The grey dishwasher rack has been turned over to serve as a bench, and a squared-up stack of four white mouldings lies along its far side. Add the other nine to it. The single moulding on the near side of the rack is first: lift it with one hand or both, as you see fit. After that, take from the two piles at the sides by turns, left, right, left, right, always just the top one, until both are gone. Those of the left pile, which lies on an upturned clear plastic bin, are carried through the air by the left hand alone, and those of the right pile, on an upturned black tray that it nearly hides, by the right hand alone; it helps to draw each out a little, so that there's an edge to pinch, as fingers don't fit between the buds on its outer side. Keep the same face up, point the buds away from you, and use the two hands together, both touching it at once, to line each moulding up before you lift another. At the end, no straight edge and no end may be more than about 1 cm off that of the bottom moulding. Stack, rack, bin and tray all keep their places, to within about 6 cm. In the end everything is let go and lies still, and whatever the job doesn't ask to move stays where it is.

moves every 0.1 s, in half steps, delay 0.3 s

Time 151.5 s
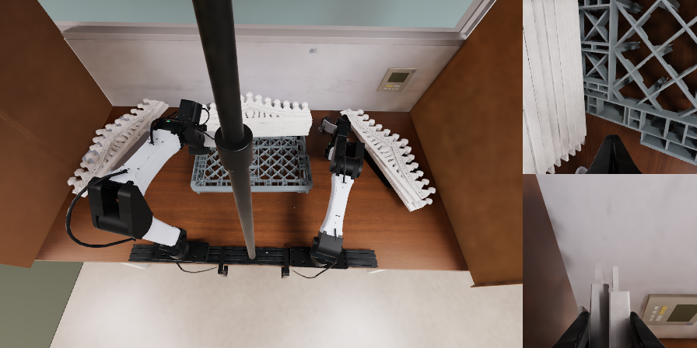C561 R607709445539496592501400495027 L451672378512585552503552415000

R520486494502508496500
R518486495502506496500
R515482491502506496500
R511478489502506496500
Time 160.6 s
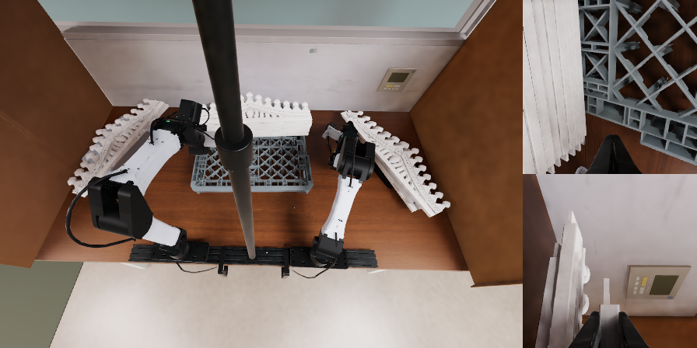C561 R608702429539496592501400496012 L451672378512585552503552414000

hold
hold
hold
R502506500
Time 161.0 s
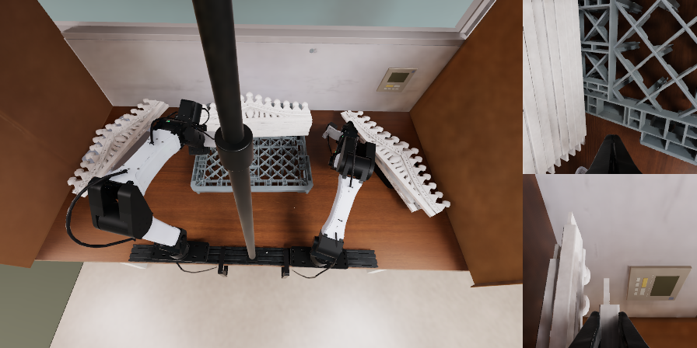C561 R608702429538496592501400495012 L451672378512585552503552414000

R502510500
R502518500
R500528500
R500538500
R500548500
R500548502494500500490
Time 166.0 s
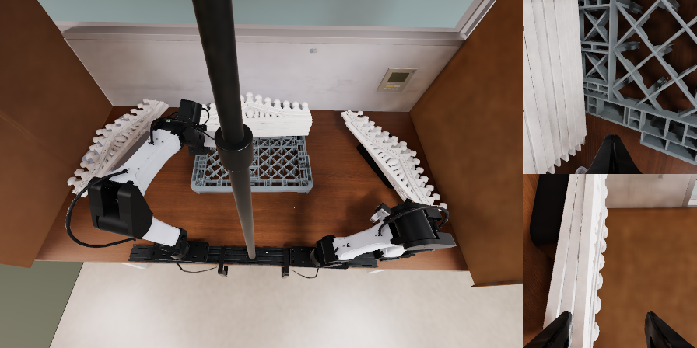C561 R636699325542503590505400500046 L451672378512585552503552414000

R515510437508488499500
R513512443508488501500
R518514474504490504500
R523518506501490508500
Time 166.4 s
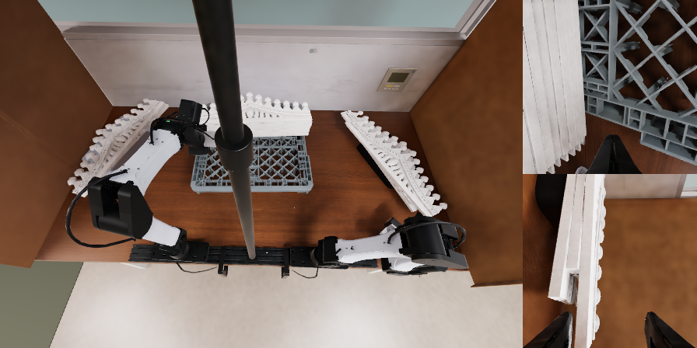C561 R643700312542499591502400497046 L451672378512585552503552414000

R531522536501492508500
R534522549
R522520546
R523514540500502506500
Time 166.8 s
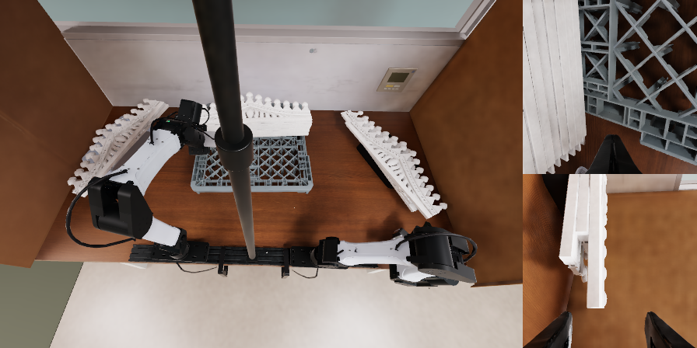C561 R649702306540497592504400495046 L451672378512585552503552414000

R527506536500504506500
R525506534
R521506530502502506500
R518506527504502506500
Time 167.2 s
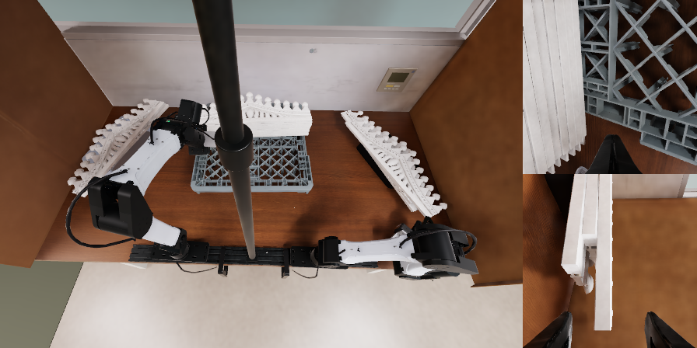C561 R653705313536497593502400496046 L451672378512585552503552414000

R516504527504502506500
R512504525505502510500
R508502519503502508500
R507502517503502508500
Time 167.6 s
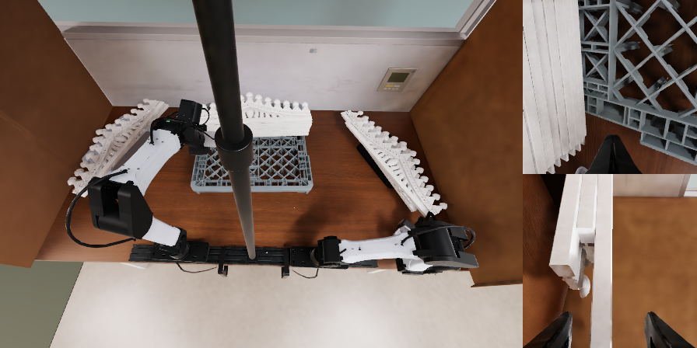C561 R657705317536496593500400496046 L451672378512585552503552414000

R510502519502502506500
R510502523500502506500
R508504521500502506500
R505502516500502506500
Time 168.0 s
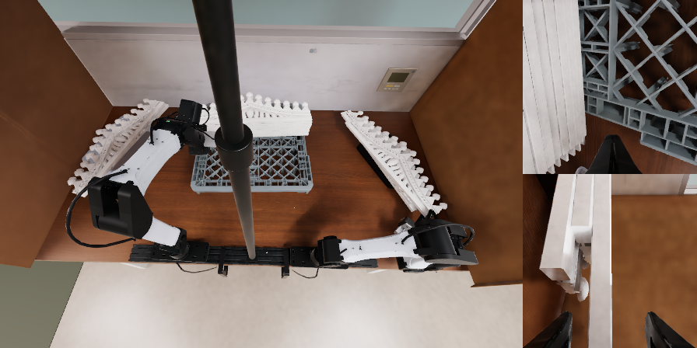C561 R659705319537496593501400495046 L451672378512585552503552414000

R503502512
R501504510
R499504510
R499504510500500506500
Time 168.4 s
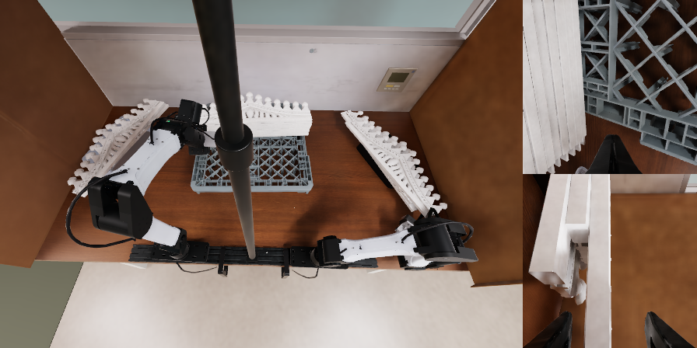C561 R660705320537496593501400495046 L451672378512585552503552414000

R497504510500500506500
R499502508
R498500504
hold
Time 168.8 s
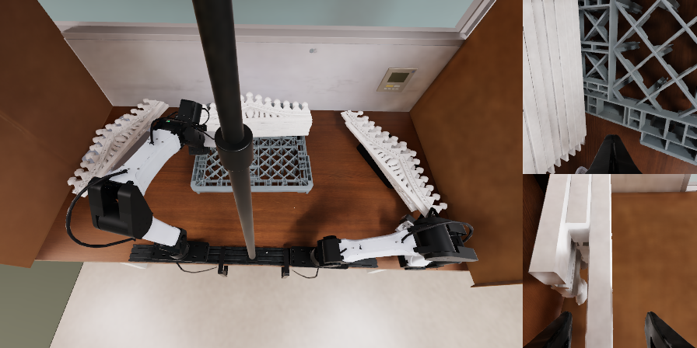C561 R660705321537496593502400495046 L451672378512585552503552414000

hold
hold
hold
R496500500500500500463
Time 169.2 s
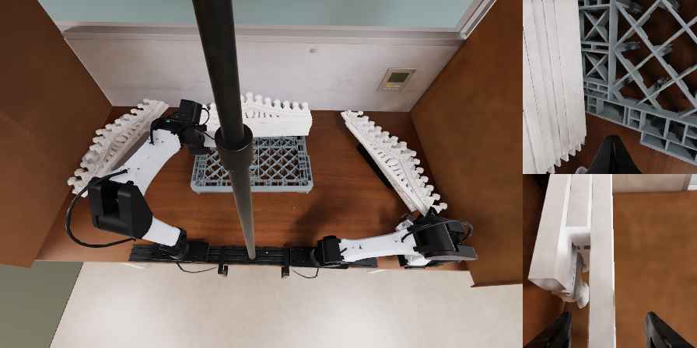C561 R660706321538496593503400495046 L451672378512585552503552414000

R496500500500500500463
R498500500500500500484
R498500500
R498500500
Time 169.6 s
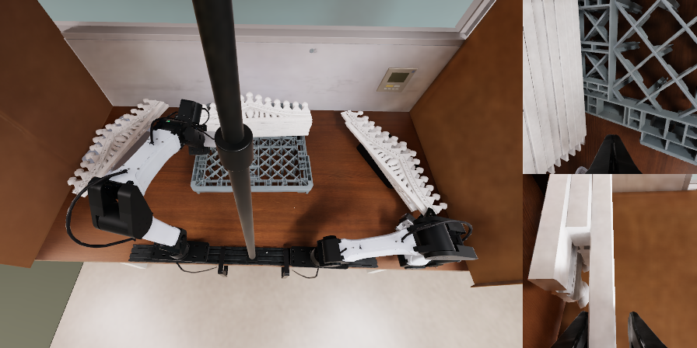C561 R660706321538496593503400495019 L451672378512585552503552414000

hold
R498478500502500502495
R498458500504500502490
R498430500508498501490
R502406502514498501490
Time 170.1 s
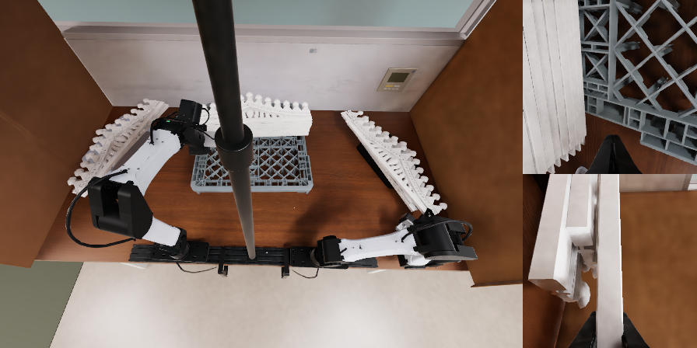C561 R660706321538496593503400495012 L451672378512585552503552414000

R500376504514496499490
R493364509514494503490
R487352511516492503490
R483348513520492502490
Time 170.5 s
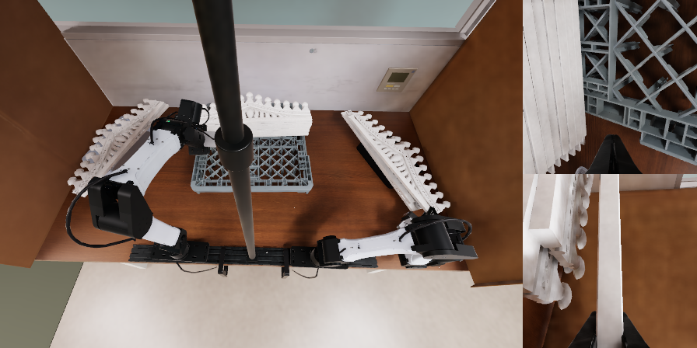C561 R660699321538494592504400492012 L451672378512585552503552414000

R481352514521492506490
R481352514519492508490
R466370525517488507490
R455388536514484505490
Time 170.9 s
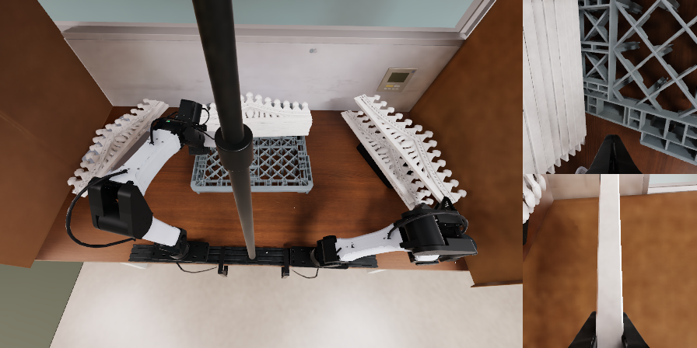C561 R659678323536487592503401485012 L451672378512585552503552414000

R441426545508480505490
R432452548502480504490
R443468539500484502490
R443472539502484498490
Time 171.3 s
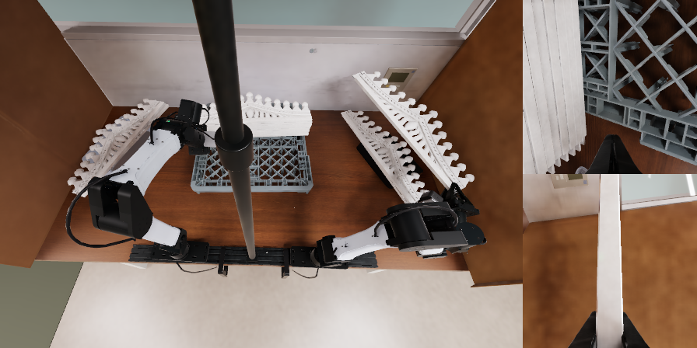C561 R653662328529481594507403479012 L451672378512585552503552414000

R443474541504484496490
R441476543504484498490
R435472545504482498490
R433470546504482498490
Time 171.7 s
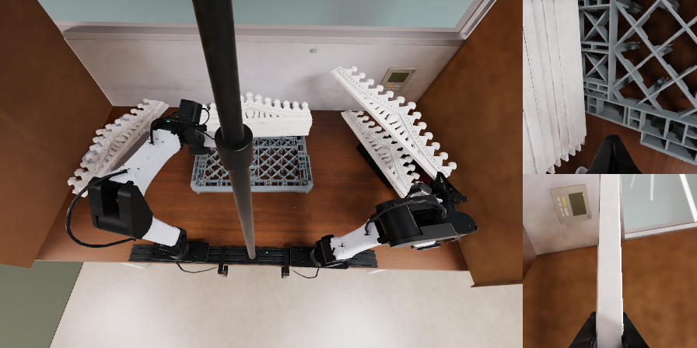C561 R642660336518483597512403480012 L451672378512585552503552414000

R435470545504484498490
R435472545504484498490
R435472545506484498490
R439476545506484498490
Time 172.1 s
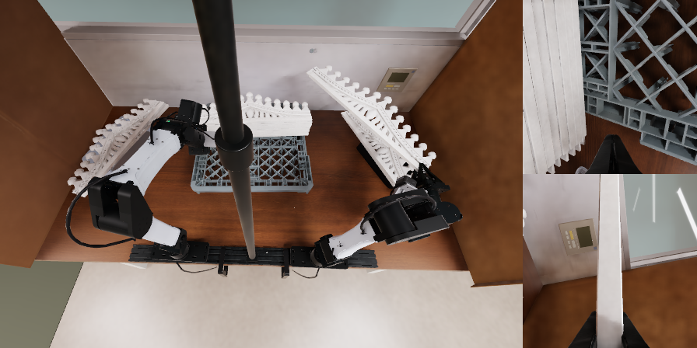C561 R630660345506483598515403482012 L451672378512585552503552414000

R439476545506484498490
R439474545506486498490
R441470545506486498490
R444472547508488495490
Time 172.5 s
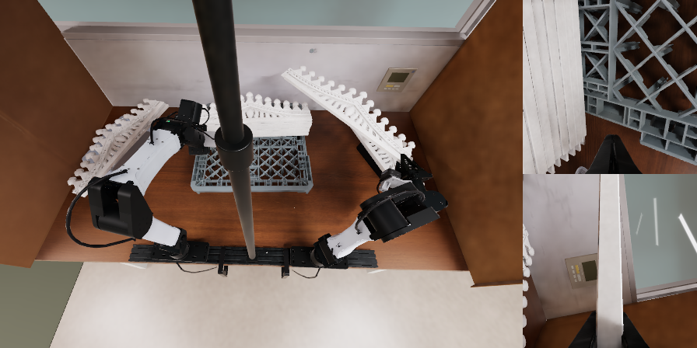C561 R617660354492483598518403485012 L451672378512585552503552414000

R446474549510490495490
R448478548512490497490
R450478548510490495490
R452484550504490498490
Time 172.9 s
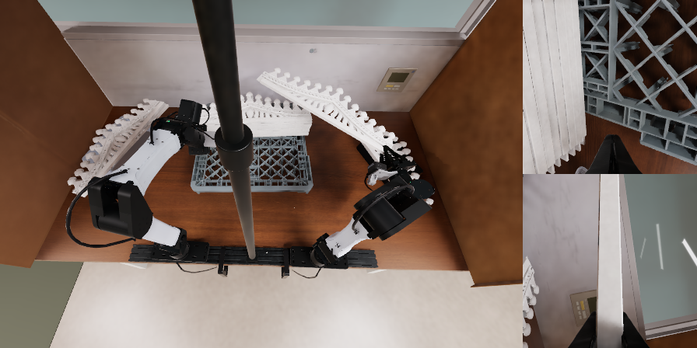C561 R604659362478483596520403487012 L451672378512585552503552414000

R456488552502492498490
R454480554505492490490
R452472556509490485490
R454462556511490483490
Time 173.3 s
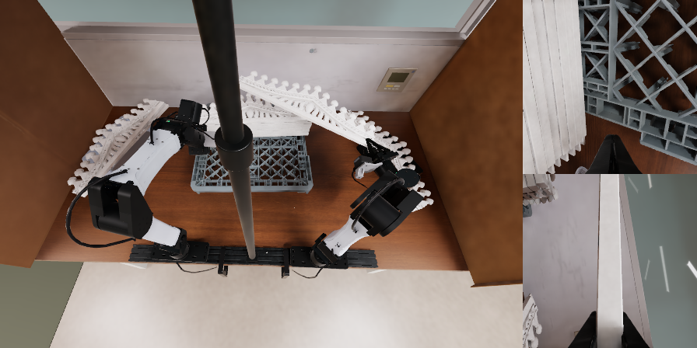C561 R591660370466483592522403491012 L451672378512585552503552414000

R455458558513490483490
R453462558513488483490
R453462558513488483490
R453468560511486485490
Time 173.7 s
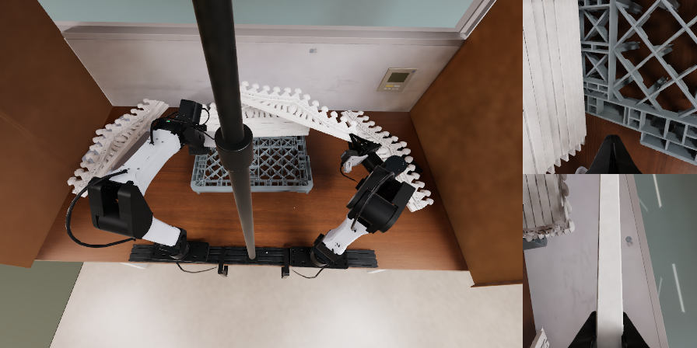C561 R579663377455487588522403497012 L451672378512585552503552414000

R453476564509486487490
R453480564509486489490
R451480564509486489490
R449480566507486489490
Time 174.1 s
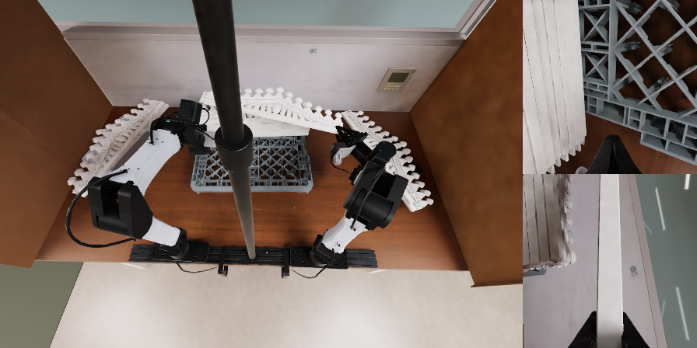C561 R568662385444489582518402499012 L451672378512585552503552414000

R451478564509486487490
R472474546511492489490
R477478540511494491490
R479480540509494493490
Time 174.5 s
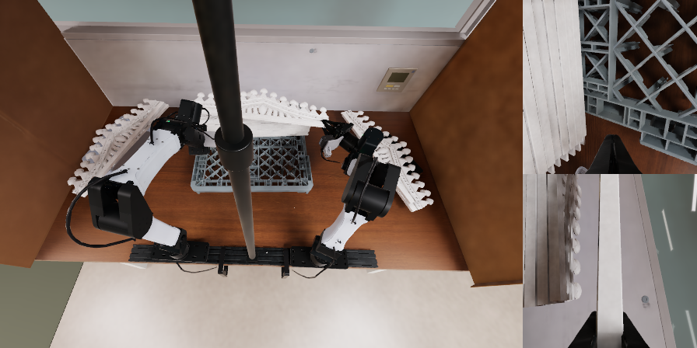C561 R557663393434492575515401503012 L451672378512585552503552414000

R477484542509492493490
R479482538509492493490
R485482533509494493490
R492478525510496495490
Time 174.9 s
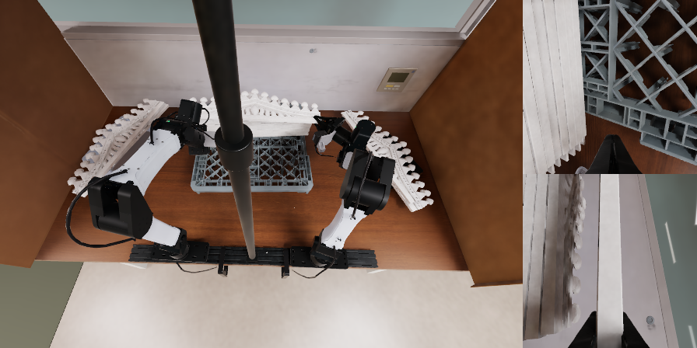C561 R551664398430494571512401503012 L451672378512585552503552414000

R499482518510498495490
R505488516508500497490
R505492516508500497490
R505494514508500497490
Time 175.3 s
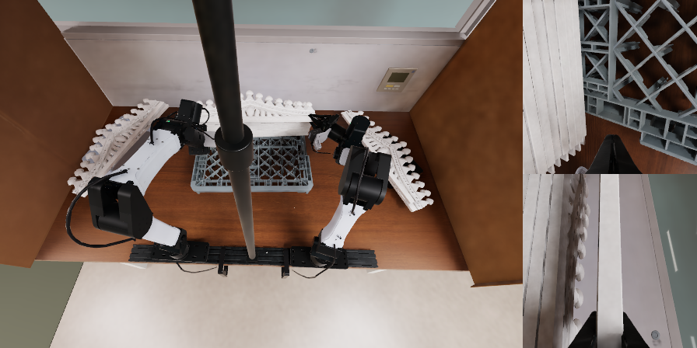C561 R547665401427495568510401503012 L451672378512585552503552414000

R505494514508500497490
R505492512508500497490
R505490512508500499490
R505486510508500499490
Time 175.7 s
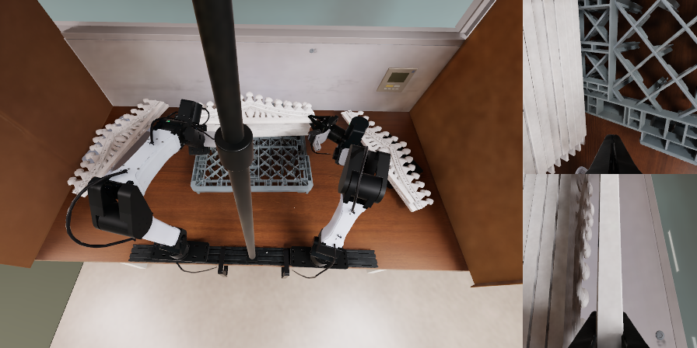C561 R547667401427495568510401503012 L451672378512585552503552414000

R505486510
R503486508
R503486508
R503486508
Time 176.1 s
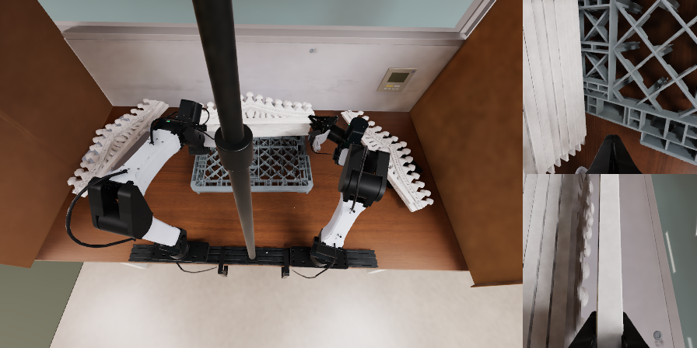C561 R547668402427494568509400501012 L451672378512585552503552414000

R503486508
R502488506
R502490504
R502496502
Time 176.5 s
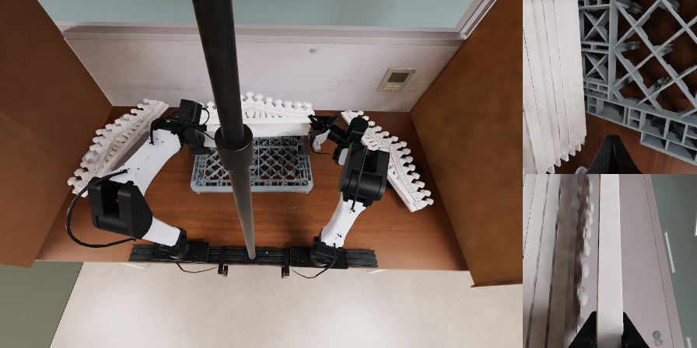C561 R547667402427494568509400500012 L451672378512585552503552414000

hold
hold
hold
hold
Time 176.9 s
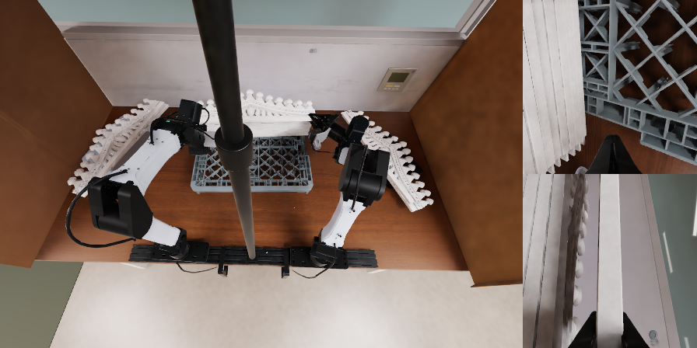C561 R548666403427493568509400500012 L451672378512585552503552414000

hold
R500510500500500496490
R500522500502502494490
R500530500502502494490
R500536500502502494490
R500536498
R500536496
R500530494
R500528494
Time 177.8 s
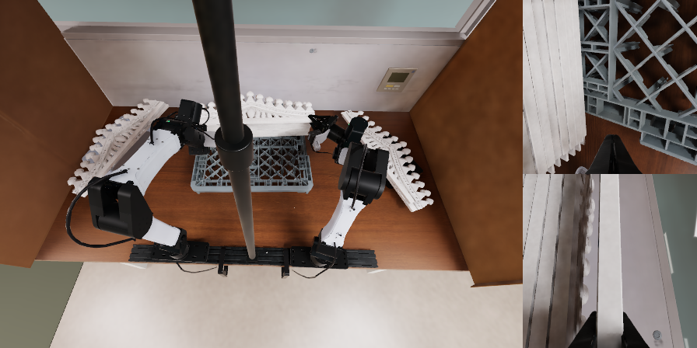C561 R548669404427494568508400499012 L451672378512585552503552414000

R497524492496502498535
R497522492496502498535
R497522492498502498522
R497522492
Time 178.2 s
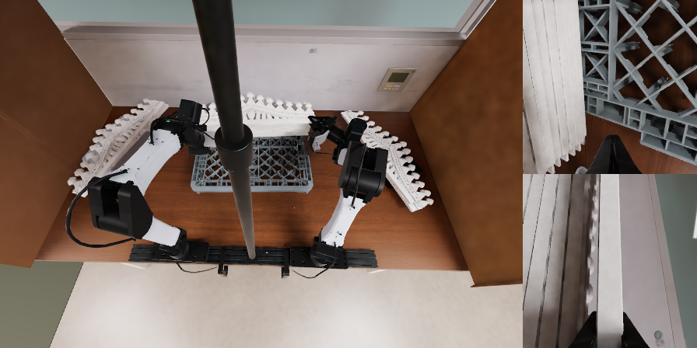C561 R548670404427494568507400498018 L451672378512585552503552414000

R497522492
R498518494
R500512476
R501510458
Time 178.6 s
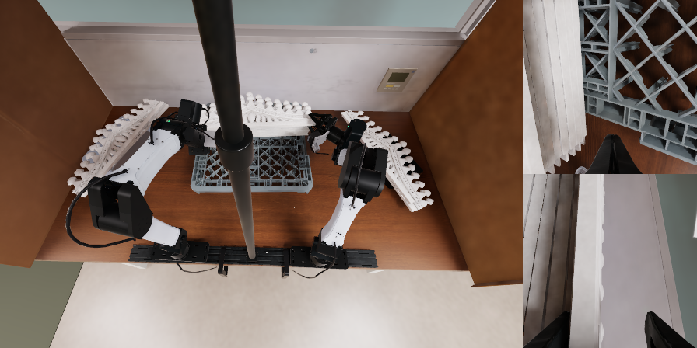C561 R548671404427494568507400498046 L451672378512585552503552414000

R501500442500500498500
R501480434504500496500
R504470450495506490500
R502478470481512486500
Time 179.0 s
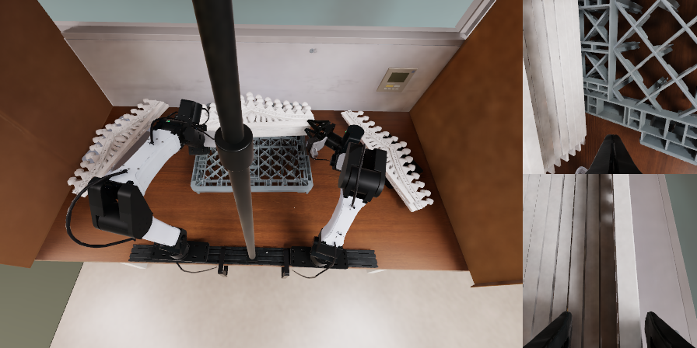C561 R547677399428497569508400503046 L451672378512585552503552414000

R499474486480518480493 L501504508496502500500
R500468496488520473493 L499508516
R498468504488520471493 L500512528492502499500
R499462512486520471500 L501514536490504499500
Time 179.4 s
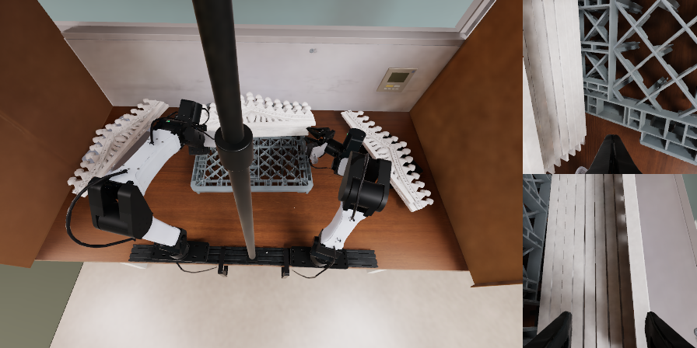C561 R546679391430509571508402520045 L451672378512585552503552414000

R503456518486522471493 L499512542490504497500
R505452518486522471495 L497514542490504497500
R505454518484522473493 L499512540492504497500
R505456516482524473495 L499510536492502497500
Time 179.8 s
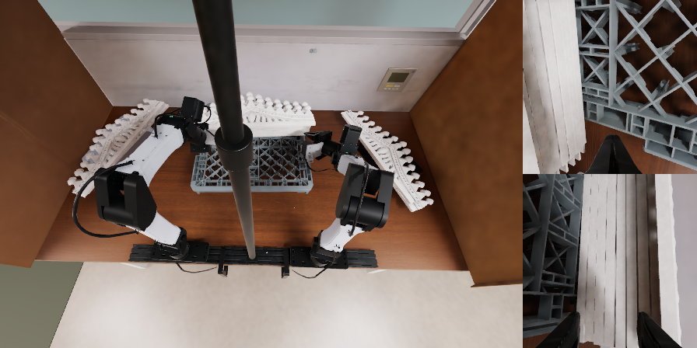C561 R544682388439532573501409541035 L451675381512587547501548412000

R505456516480524476492 L500506524494502497500
R507456515480524476494 L499500514
R507456515480526480492 L499498508
R505462516476528482494 L499498508
